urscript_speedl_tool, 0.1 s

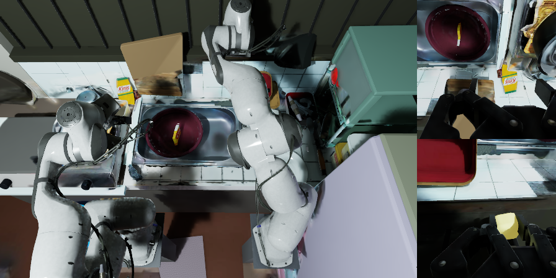R 74 848 926, -8 92 39, -100 -8 0, 37. L -379 857 547, -1 87 49, -100 -2 2, 89. Camera 1369, -1 88 48, 100 1 0

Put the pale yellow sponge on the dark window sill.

speedl(in_tool([-0.043, -0.003, 0.056, 0.00, 0.00, 0.00]), a=5) # right
rq_move(254) # right
speedl(in_tool([0.000, 0.000, 0.000, 0.00, 0.00, 0.00]), a=5) # left
rq_move(0) # left
